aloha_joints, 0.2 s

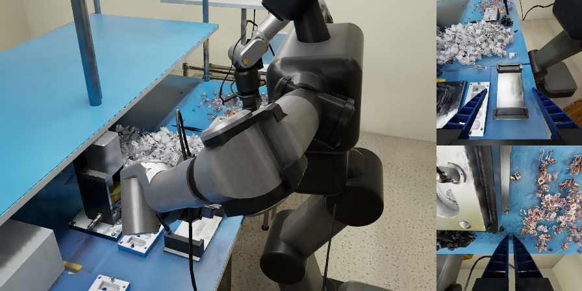R joints 111 -125 -87 -117 87 -62 126, 199 -364 15, -21 0 -98, 0 -100 0, 8. L joints -21 104 -47 -111 -29 -54 23, 238 240 111, -5 -74 -67, -100 7 0, 102. Camera -49 917 755, 26 -81 -54, -95 -30 0
[-0.361, 1.812, -0.814, -1.934, -0.509, -0.936, 0.400, 1.00, 1.933, -2.182, -1.511, -2.051, 1.517, -1.077, 2.195, 0.08]

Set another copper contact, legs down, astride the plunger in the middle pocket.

[-0.361, 1.812, -0.814, -1.934, -0.509, -0.936, 0.400, 1.00, 1.915, -2.170, -1.523, -2.056, 1.496, -1.102, 2.188, 0.01]
